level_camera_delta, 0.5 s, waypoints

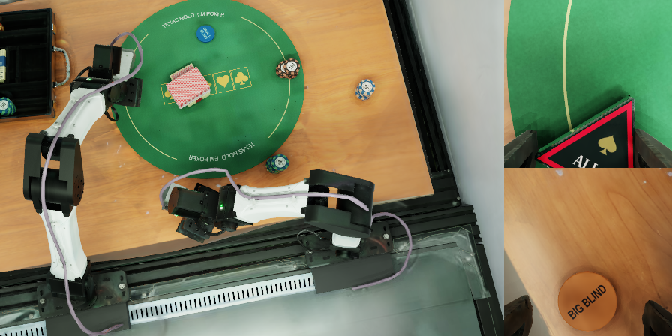R -133 1372 247, -40 91 13, 36 3 93, 67. L -310 1401 564, 6 92 39, 99 0 -15, 57. Camera 1417, 0 97 25, 100 0 0

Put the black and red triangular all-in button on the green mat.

R505542498502502497501 L500500500500500500489
